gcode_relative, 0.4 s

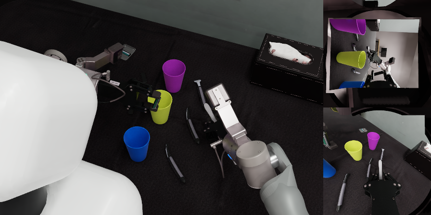R 504 -108 65, 66 51 -54, 69 -70 18, 12. L 442 29 146, 15 -98 -13, 12 -12 99, 39. Camera -115 -229 938, 55 24 -80, 39 -92 0

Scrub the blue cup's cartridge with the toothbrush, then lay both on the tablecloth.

T1 G91 G1 X-18.9 Y20.8 Z16.0 A-3.8 B-9.9 C12.8 S0.0
T2 G91 G1 X0.0 Y0.0 Z0.0 A0.0 B0.0 C0.0 S0.0
